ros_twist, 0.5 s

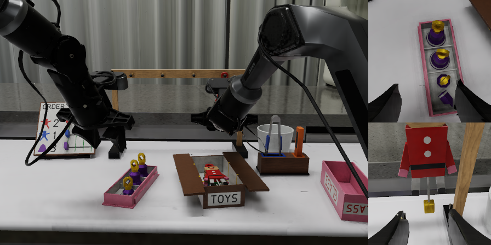R 581 -129 110, 96 -3 -29, -3 -100 0, 39. L 360 109 115, 50 -18 -85, -34 -94 0, 50. Camera -271 -71 323, 97 5 -25, 5 -100 0

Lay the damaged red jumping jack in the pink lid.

right_twist: {linear: {x: -0.020, y: -0.007, z: 0.148}, angular: {x: 0.01, y: -0.56, z: 0.09}}
right_gripper: {position: 0.040}
left_twist: {linear: {x: 0.000, y: 0.000, z: 0.000}, angular: {x: 0.00, y: 0.00, z: 0.00}}
left_gripper: {position: 0.050}
